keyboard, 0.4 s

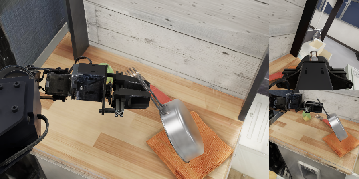R 9 454 302, 99 13 -1, 4 -38 -92, 21. Camera 600, 0 83 56, 100 0 0

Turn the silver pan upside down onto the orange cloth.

> d30 f15 s11 i22 q3 l6 x7
